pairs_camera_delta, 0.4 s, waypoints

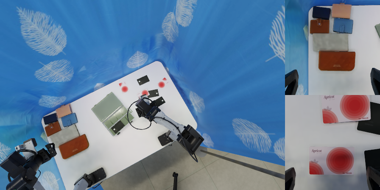R 22 86 1144, -15 -12 98, 91 -40 9, 96. L -509 282 834, -21 -21 95, 88 -46 9, 98. Camera 1192, -1 -23 -97

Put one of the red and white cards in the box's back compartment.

R: position x=+3 y=-1 z=+1 rotation rx=+0.3 ry=+0.1 rz=-0.4 grip=+1 | L: position x=+0 y=+0 z=+0
